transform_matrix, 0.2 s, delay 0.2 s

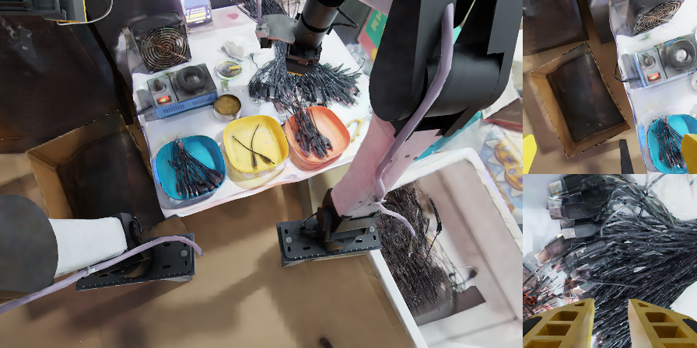R 375 -167 113, 22 6 -97, 94 -27 20, 22. L 272 236 316, 48 2 -88, -1 -100 -3, 94. Camera -79 9 567, 38 -13 -92, -14 -99 8
right matrix: 0.247 0.943 0.222 0.375 0.962 -0.267 0.063 -0.167 0.119 0.198 -0.973 0.113; gripper: 0.022
left matrix: 0.877 -0.011 0.480 0.272 -0.023 -1.000 0.020 0.236 0.480 -0.029 -0.877 0.316; gripper: 0.094

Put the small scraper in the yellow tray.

right matrix: 0.057 0.970 0.236 0.414 0.989 -0.087 0.122 -0.118 0.138 0.226 -0.964 0.117
left matrix: 0.877 -0.011 0.481 0.272 -0.023 -1.000 0.020 0.236 0.480 -0.029 -0.877 0.316
